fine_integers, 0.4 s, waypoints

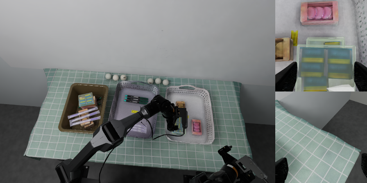R 118 -445 183, 51 -64 -57, -78 -62 -1, 100. L 296 -199 97, -1 -53 -85, -100 5 -2, 76. Camera -30 0 980, 49 2 -87, 8 -100 2
11807,-44522,18335,22329,-10830,11654,9980,29598,-19904,9703,18543,-19596,5470,7579

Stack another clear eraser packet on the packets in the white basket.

11807,-44517,18326,22318,-10831,11644,9980,29386,-22849,5716,18713,-19737,4963,6274
